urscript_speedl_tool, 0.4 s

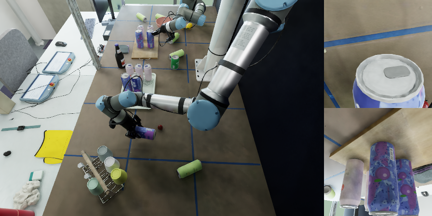R -64 810 1364, -65 53 54, -63 0 -77, 88. L -136 919 451, 52 85 -10, 20 0 98, 66. Camera 1009, 0 82 57, 100 1 0

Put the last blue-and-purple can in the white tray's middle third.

speedl(in_tool([0.000, 0.000, 0.000, 0.00, 0.00, 0.00]), a=5) # right
rq_move(0) # right
speedl(in_tool([-0.022, 0.185, -0.097, 0.01, 0.46, 0.01]), a=5) # left
rq_move(182) # left
